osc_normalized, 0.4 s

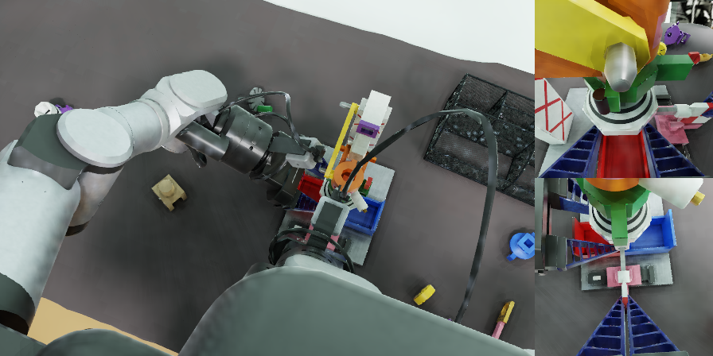R 297 6 60, 52 0 -86, -3 -100 -1, 6. L 394 13 43, -3 -89 -45, -100 3 0, 49. Camera 114 21 892, 30 12 -95, 36 -93 0

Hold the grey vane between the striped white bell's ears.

[0.031, 0.000, 0.001, 0.000, 0.002, -0.001, 1.00, 0.000, 0.000, 0.000, 0.000, 0.000, 0.000, 0.27]
